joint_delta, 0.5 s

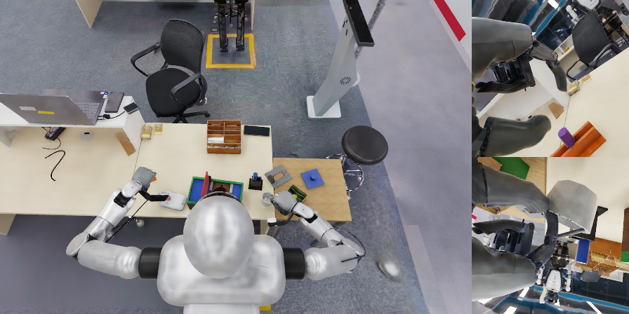R joints -16 -45 50 -85 50 -17 -15, 344 -227 82, 29 24 -93, 67 64 38, 0, tips 40 135 90, 40 141 113, 15 109 55, -1 115 59, -24 114 57. L joints -21 57 -34 -97 -55 -15 -2, 429 384 166, 36 26 -90, -86 47 -21, 38, tips 42 -118 96, 45 -153 129, 17 -105 64, 1 -110 63, -23 -110 63. Camera -118 -38 1402, 48 0 -88, 1 -100 0

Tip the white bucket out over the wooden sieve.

R487555531542723433516499t500500501i500500500l500500500 L500500500500500500500503t500500499i500501500r500500500
